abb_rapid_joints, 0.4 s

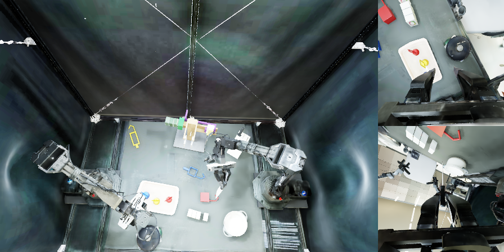R joints -31 9 22 49 101 20, -11 -172 184, -90 -6 -44, 25 -89 -38, 10. L joints -31 -22 43 2 47 -4, -146 213 131, -18 -32 -93, -87 49 0, 49. Camera -205 21 1227, 44 -2 -90, 1 -100 3
T_ROB_R: MoveAbsJ [-31.4,9.0,22.4,49.3,101.1,19.9], vmax, fine, tool0;
T_ROB_R: g_MoveTo 10.1;
T_ROB_L: MoveAbsJ [-30.9,-21.6,43.3,1.7,46.6,-3.5], vmax, fine, tool0;
T_ROB_L: g_MoveTo 49.5;

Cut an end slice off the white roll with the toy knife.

T_ROB_R: MoveAbsJ [-36.5,7.2,16.8,38.7,108.1,5.4], vmax, fine, tool0;
T_ROB_R: g_MoveTo 0.0;
T_ROB_L: MoveAbsJ [-38.1,-25.7,42.0,2.1,60.7,-8.0], vmax, fine, tool0;
T_ROB_L: g_MoveTo 49.8;
